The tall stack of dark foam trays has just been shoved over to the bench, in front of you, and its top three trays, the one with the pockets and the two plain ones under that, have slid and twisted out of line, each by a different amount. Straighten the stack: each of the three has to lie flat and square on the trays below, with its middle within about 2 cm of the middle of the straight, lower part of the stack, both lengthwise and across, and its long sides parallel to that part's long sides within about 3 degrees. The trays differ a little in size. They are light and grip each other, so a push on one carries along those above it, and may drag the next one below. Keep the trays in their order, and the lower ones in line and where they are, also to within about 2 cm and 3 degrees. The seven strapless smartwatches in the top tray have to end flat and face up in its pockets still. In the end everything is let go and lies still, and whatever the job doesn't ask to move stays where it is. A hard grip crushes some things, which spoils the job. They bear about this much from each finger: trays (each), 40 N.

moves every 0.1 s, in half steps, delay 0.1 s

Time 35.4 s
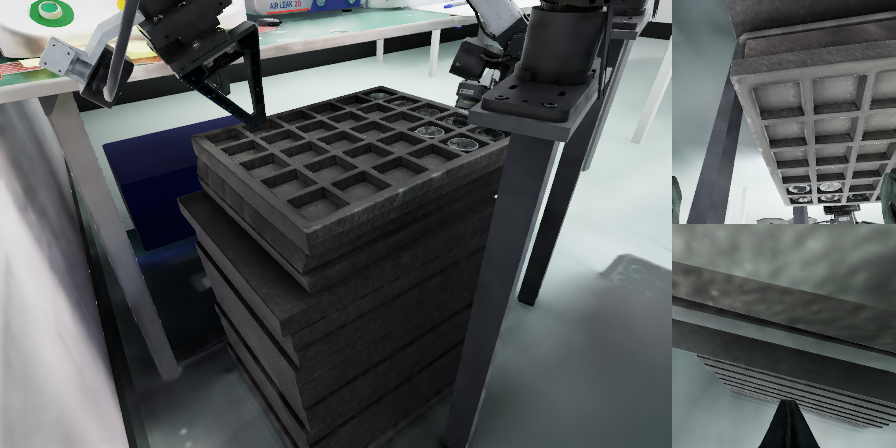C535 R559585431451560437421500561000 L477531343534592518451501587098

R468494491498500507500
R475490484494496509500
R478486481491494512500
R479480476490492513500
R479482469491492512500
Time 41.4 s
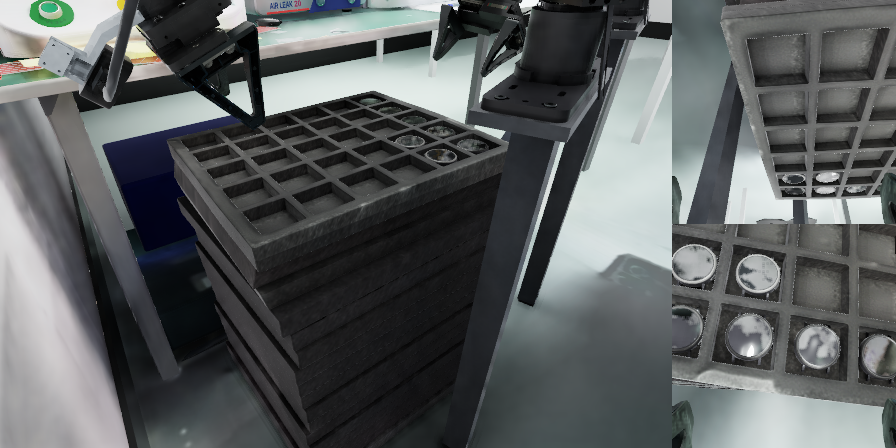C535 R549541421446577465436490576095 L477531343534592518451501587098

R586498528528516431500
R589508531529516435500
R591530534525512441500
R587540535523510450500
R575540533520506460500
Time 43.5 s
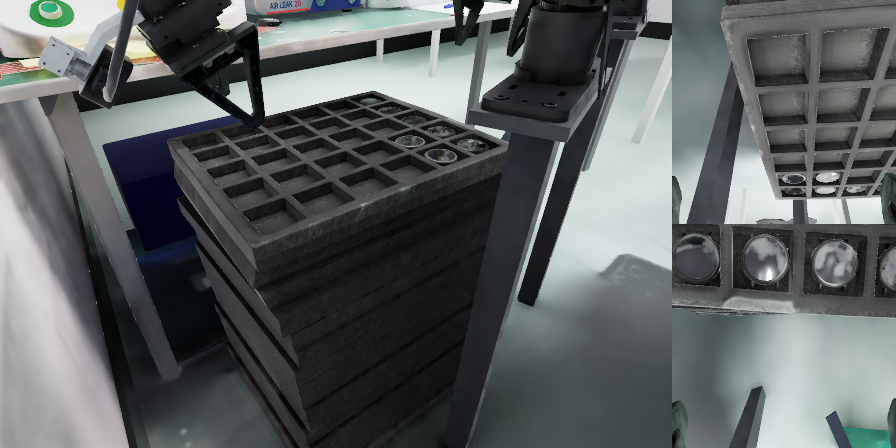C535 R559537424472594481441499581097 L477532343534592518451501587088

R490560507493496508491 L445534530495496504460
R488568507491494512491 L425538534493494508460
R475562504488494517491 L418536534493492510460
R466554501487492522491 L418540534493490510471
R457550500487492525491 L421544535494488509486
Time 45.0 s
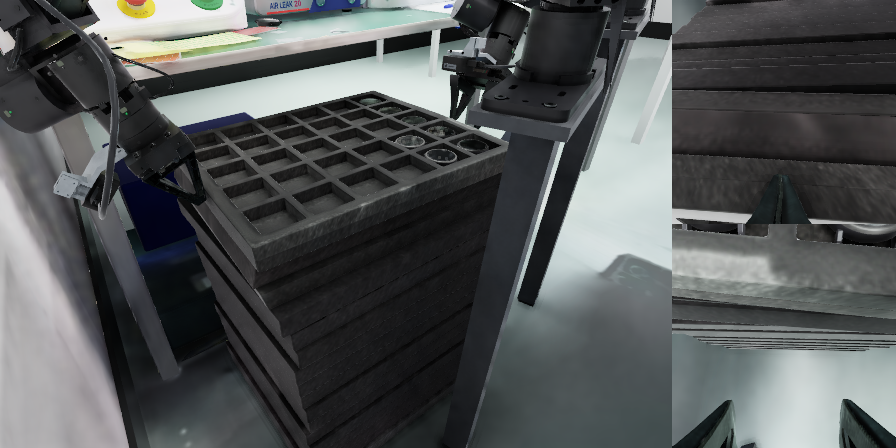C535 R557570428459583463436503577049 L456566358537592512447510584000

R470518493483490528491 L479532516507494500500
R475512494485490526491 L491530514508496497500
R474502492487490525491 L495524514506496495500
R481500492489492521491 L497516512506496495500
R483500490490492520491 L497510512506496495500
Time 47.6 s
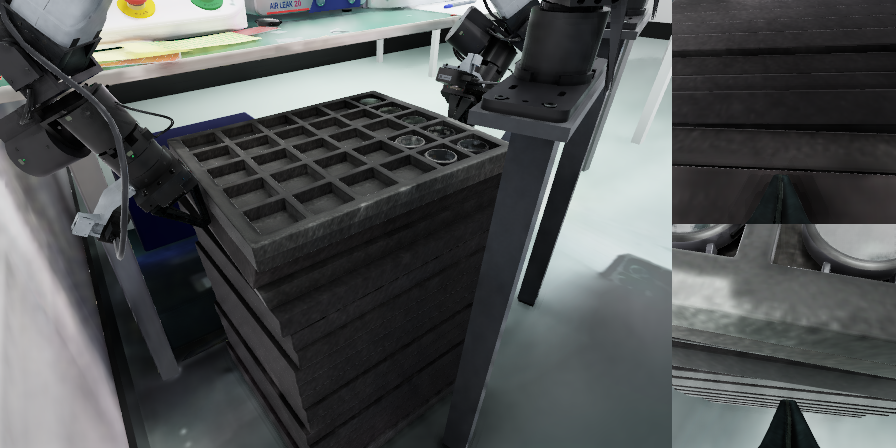C535 R549577426445566449431499573000 L454577361540590518445508583000

R444474490500498517500 L557488525506500478500
R441462495500498523500 L577484532507498467500
R435452497500496530500 L597478539510498457500
R434448490499494531500 L613474540510498450500
R431442485497492535500 L628468543511496442500
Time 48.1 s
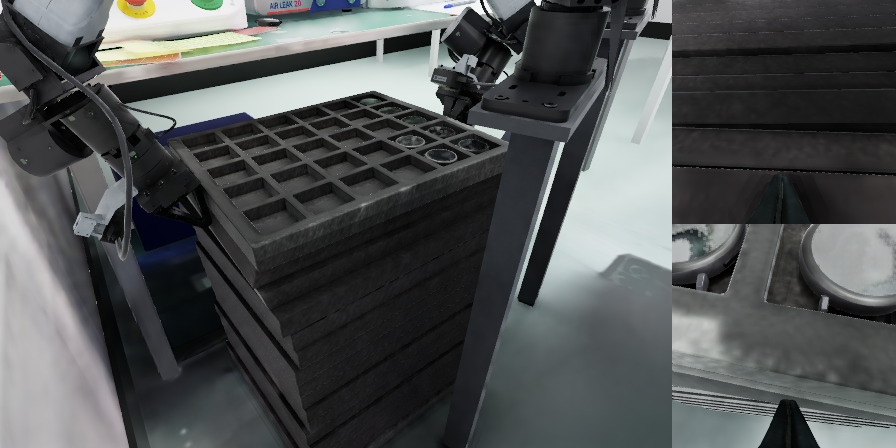C535 R547577425445565448431499572000 L455577361540590518445507583000

R449446476495488529500 L635466533510496440500
R460450467492484526500 L642464525507498437500
R467452460491484524500 L645462518507498437500
R461452462491484527500 L640462519507498440500
R464454459489484526500 L641462514507498440500
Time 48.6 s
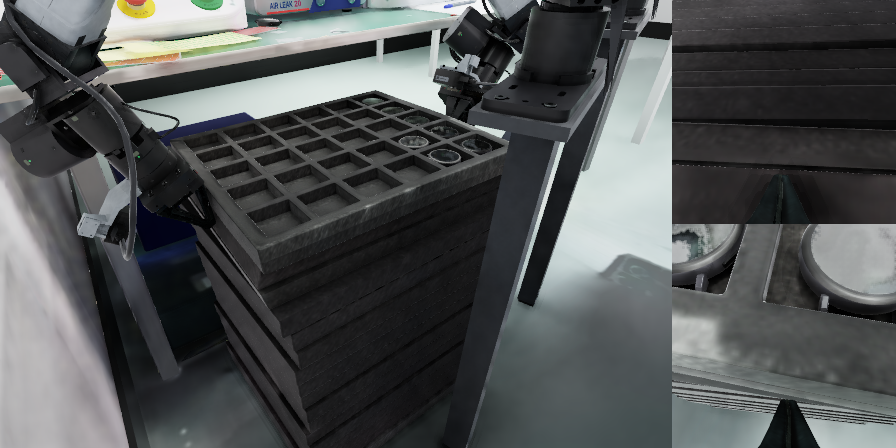C535 R548577424446566448431500572000 L456577361541590518445508583000

R463454458491484527500 L641462514507498440500
R463454458489484528500 L641462514508498441500
R460454460490484530500 L638464516508498441500
R457454463491484532500 L633464520509500443500
R443450471494486535500 L623466530510500444500
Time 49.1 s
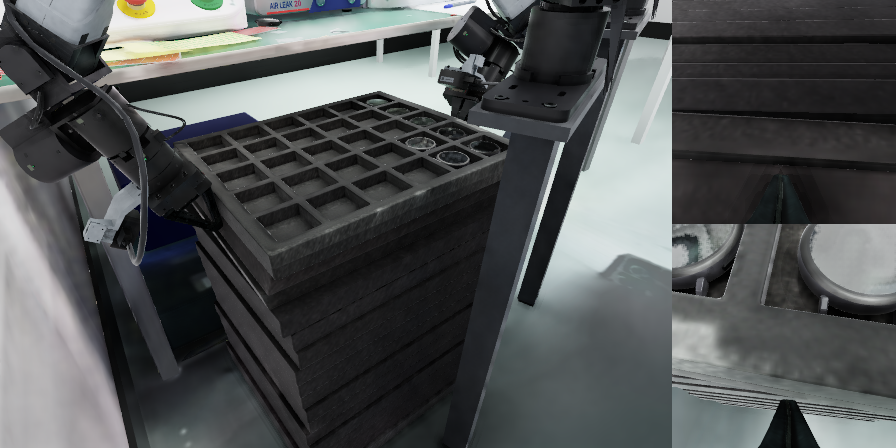C535 R550576423447567447431502572000 L459576358542589518444509582000

R433448478496490538500 L616468537513500448500
R427446483496490541500 L613470540513500448500
R424444485497492542500 L611470541514500449500
R425446487499492541500 L609472541513500450500
R424448490500494540500 L603474540512500453500
R426450491499494538500 L599476541512500456500
R427452493501496537500 L593478540514500459500
R426454496501496537500 L587480539513500460500
R426454496501496537500 L587480539513500460500
R426454496501496537500 L587480539513500460500
R426454496501496537500 L587480539513500460500
R426454496501496537500 L587480539513500460500
R426454496501496537500 L587480539513500460500
R426454496501496537500 L587480539513500460500
R426454496501496537500 L587480539513500460500
R426454496501496537500 L587480539513500460500
R454468495501496527500 L569484531510500470500
R480484497501498514500 L549488525506500478500
R500492503500498510500 L530494517505500486500
R516498508501498504500 L512498509501502494500
R532476516511502494500 L502492503500502500500
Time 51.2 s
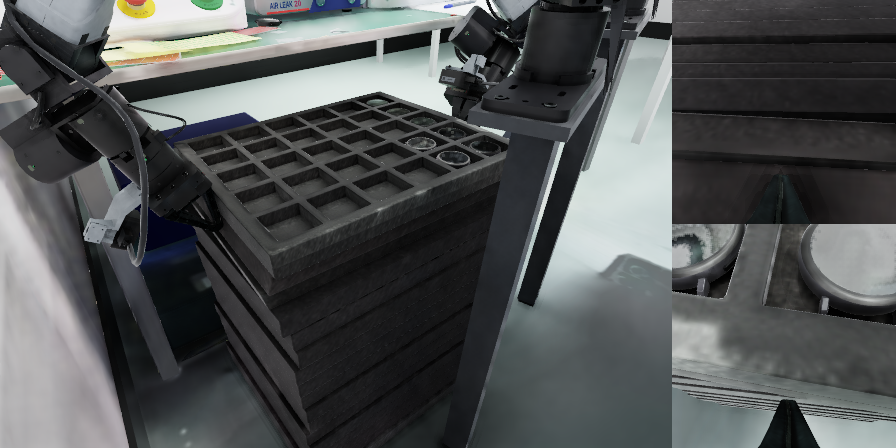C535 R551576423446566448431501572000 L460576358542589518444509583000

R545454523520506483500 L495488496498502504500
R529456521520506487500 L495488496
R506452518522508489500 L487462490497502510500
R508462511524508479500 L481434482495502516500
R518456504524508472540 L481404479493504520500
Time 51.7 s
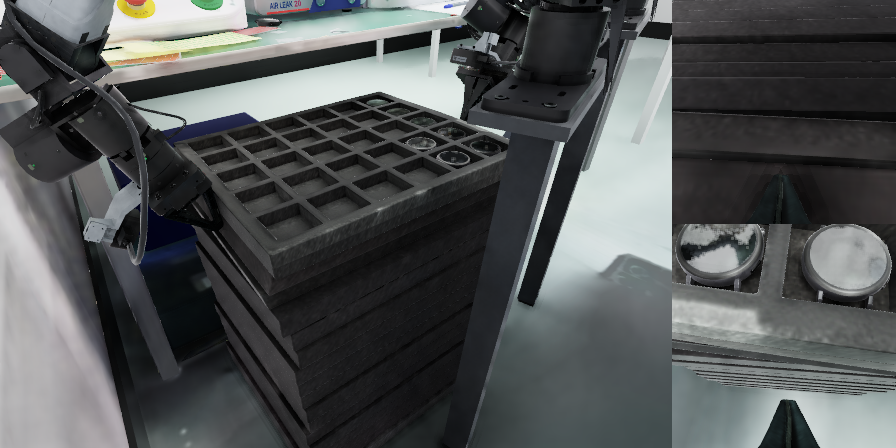C535 R556567425448573455433499575000 L460575358541589518445509583000

R516452505524512469540 L477384480493504523500
R526466508522514463540 L487382480493504520540
R539472508523516457540 L502388476494504515540
R539464508521514459540 L523396475494504509540
R532450506521514461531 L533398475496504505540
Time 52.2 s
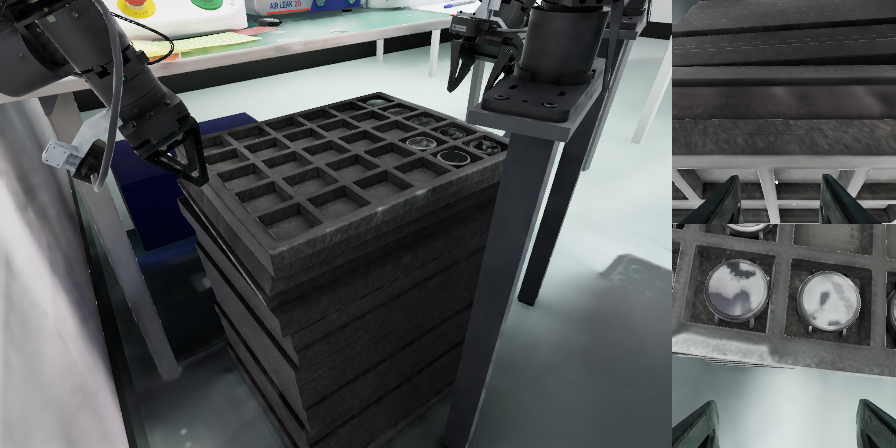C535 R555554423454582466435496576075 L458555357531594517445503584043

R529438505521514464516 L538396474498504507540
R531430504521512464506 L536394475498506507532
R535440506519512465500 L533408477498506507516
R534448509517510467500 L527426479496506505506
R534472512515508474500 L521458484
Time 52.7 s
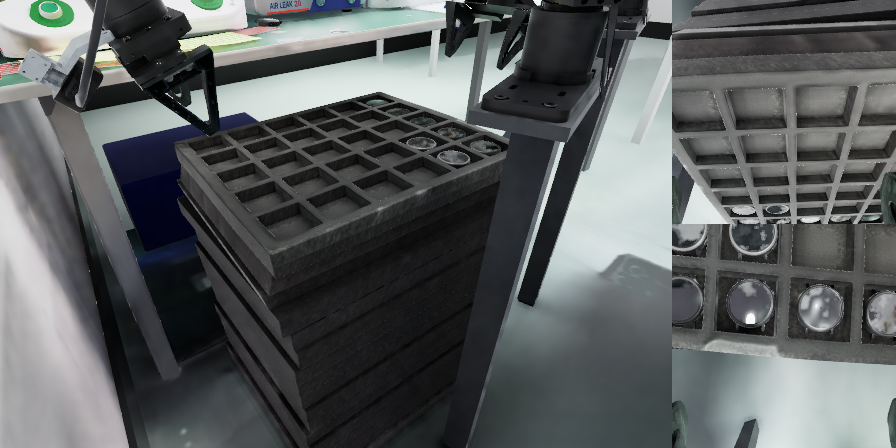C535 R555540421464590475439498579097 L463536354527595517447500585098

R527486512511506482500 L515480486
R518492511509504488500 L510490487
R505488506506502495500 L509492488
R495484504 L506494488
R491482502 L506494488
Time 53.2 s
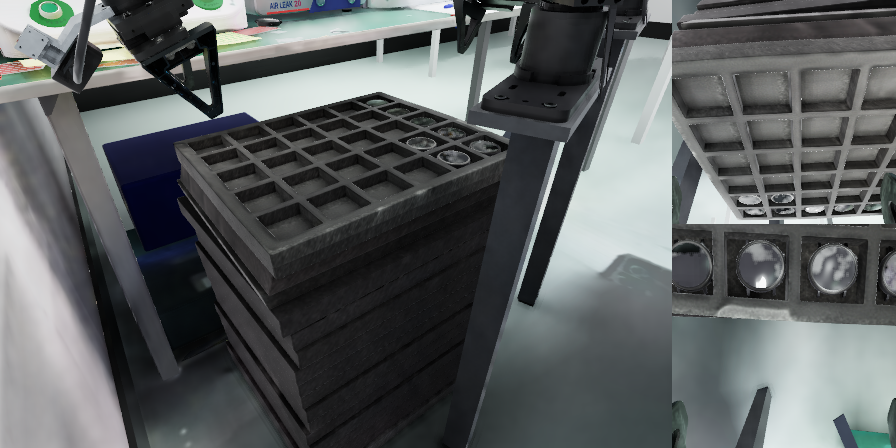C535 R560539423474594479441501580097 L465533354528594516448501585098

R490484500 L500492490
R492488499 L497490492
R497494500 L495494496
hold
hold
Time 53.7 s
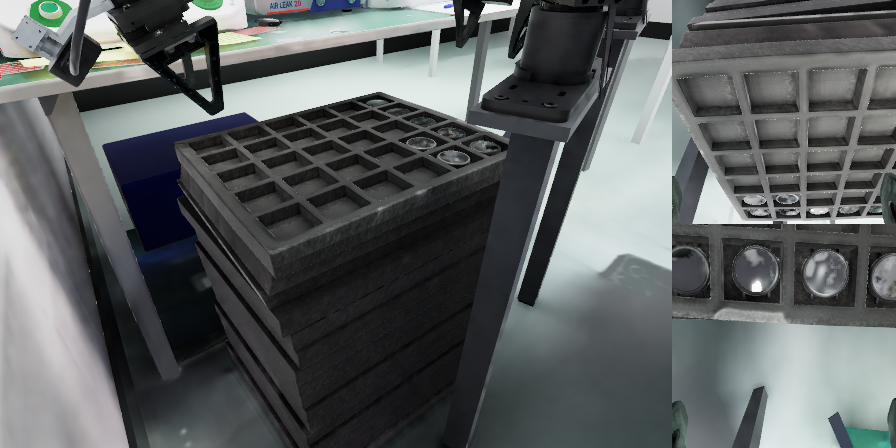C535 R559537423473594481441499581097 L465532353527595515448502586098

hold
hold
hold
hold
hold
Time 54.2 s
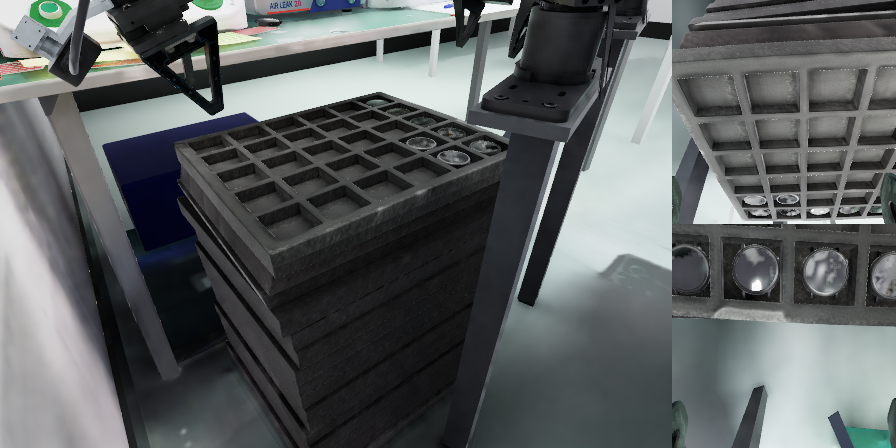C535 R559537423473594481441499581097 L465531352527595514448502586098

hold
hold
hold
hold
hold
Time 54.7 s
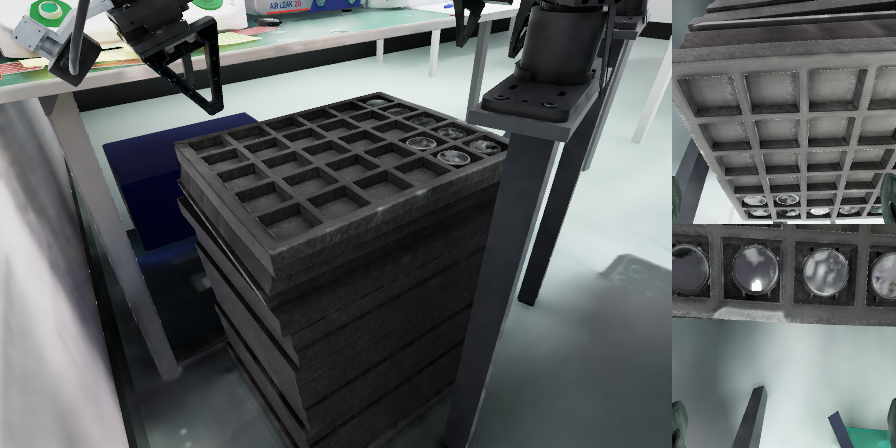C535 R559537423473594481441499581097 L465532352527595514448502586098

hold
hold
hold
hold
hold
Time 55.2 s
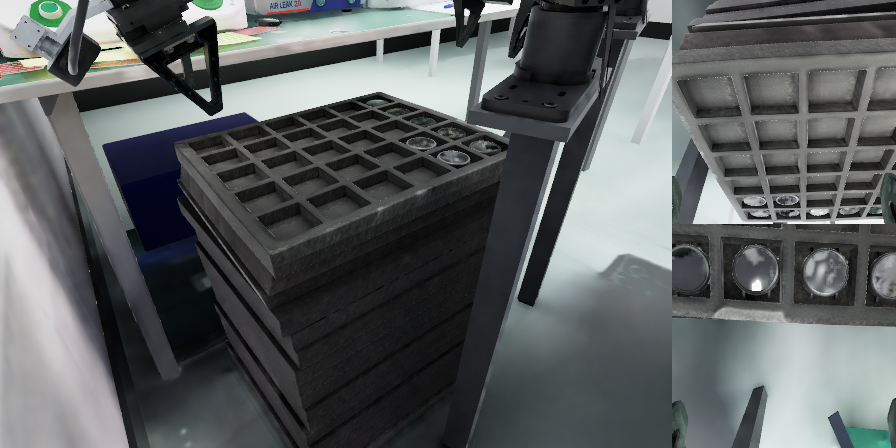C535 R559537423473594481441499581097 L465532352527595514448502586098

done
